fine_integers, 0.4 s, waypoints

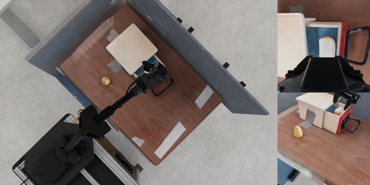R 421 1 113, -1 21 -98, -3 -98 -21, 39. Camera 295 -69 1398, 3 3 -100, 72 -69 0
42070,61,11305,-29287,478,169,3938

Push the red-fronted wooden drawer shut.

42152,-258,11268,-29301,649,-294,3442
